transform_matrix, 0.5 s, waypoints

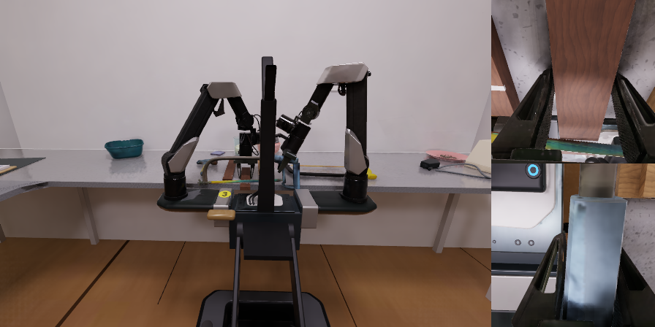R 92 -71 86, -1 44 -90, 100 0 -1, 25. L 177 74 16, -8 0 -100, 2 -100 0, 42. Camera -787 40 389, 95 3 -31, 4 -100 0
right matrix: 0.003 1.000 -0.007 0.092 0.900 0.000 0.435 -0.071 0.435 -0.008 -0.900 0.086; gripper: 0.025
left matrix: 0.997 0.022 -0.075 0.177 0.022 -1.000 -0.004 0.074 -0.075 0.003 -0.997 0.016; gripper: 0.042

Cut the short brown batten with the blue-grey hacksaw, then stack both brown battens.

right matrix: -0.008 1.000 -0.008 0.092 0.895 0.011 0.446 -0.012 0.447 -0.003 -0.895 0.083; gripper: 0.000
left matrix: 0.997 0.022 -0.075 0.178 0.022 -1.000 -0.004 0.074 -0.075 0.003 -0.997 0.016; gripper: 0.000
